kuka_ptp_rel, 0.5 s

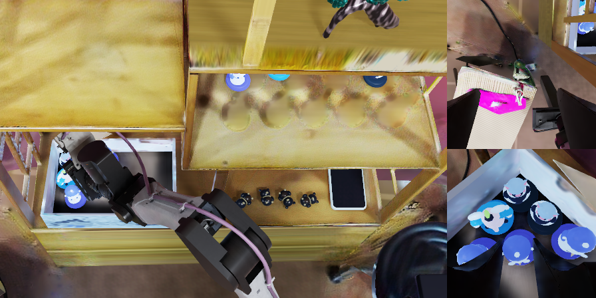R joints 48 123 75 11 2 1, 372 172 38, 57 57 -59, 71 -70 0, 32. L joints 35 99 124 -93 17 33, 280 391 308, 45 -4 -89, -3 -100 3, 87. Camera -110 -6 1166, 43 -10 -90, -3 -100 9

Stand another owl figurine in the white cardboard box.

R: PTP_REL {A1 -0.04, A2 -0.02, A3 -0.04, A4 0.11, A5 -0.02, A6 -0.04}
R: GRIP(14.4)
L: GRIP(87.0)
